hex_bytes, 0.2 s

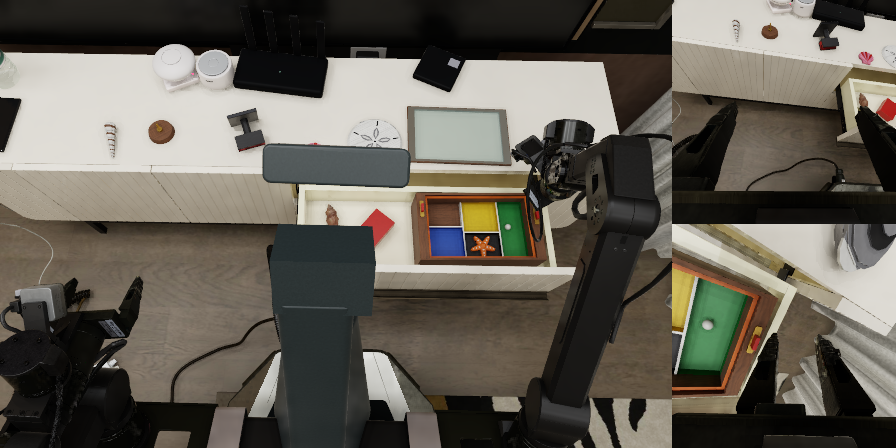R 447 887 415, 30 89 33, 81 -43 40, 34. L -338 693 167, 3 41 91, 99 -14 3, 101. Camera 1069, 1 93 36, 100 -1 0

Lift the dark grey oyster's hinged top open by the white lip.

8558497EC6DA8BA6C3AAE800800800800800800000
